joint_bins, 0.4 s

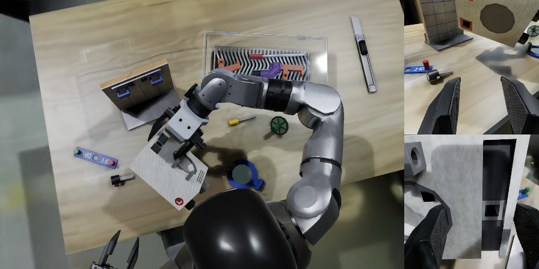R joints -69 -50 58 -3 46 7 57, 232 39 143, -24 85 -46, 91 36 18, 54. L joints 51 37 20 -12 -46 -34 -70, 103 191 91, 67 -73 -14, -74 -67 0, 36. Camera 100 19 931, 15 -8 -99, -46 -89 0

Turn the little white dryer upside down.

162 120 112 124 159 112 111 42 128 128 128 128 128 128 128 113
